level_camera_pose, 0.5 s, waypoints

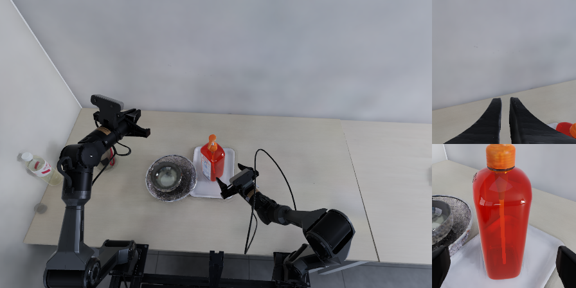R 61 881 434, -54 31 78, 82 0 57, 99. L -229 577 476, 32 36 88, 94 0 -34, 9. Camera 1055, 1 84 54, 100 -1 0
R515720359446531578582500557099 L443644369532536588594500466009

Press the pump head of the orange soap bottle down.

R517717356446530578582500557100
